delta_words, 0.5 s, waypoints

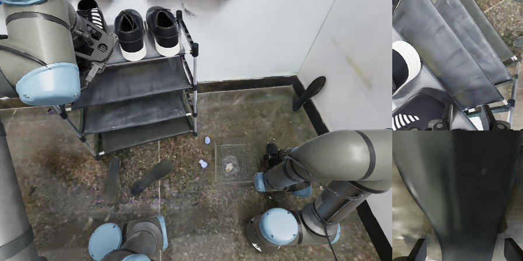R 415 998 509, -1 91 42, -100 0 -1, 88. L -289 347 471, -19 83 52, -41 41 -81, 35. Camera 1007, -1 82 57, 100 1 0

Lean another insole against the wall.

R right 0 tipaway 0 close 28 L right 0 close 1
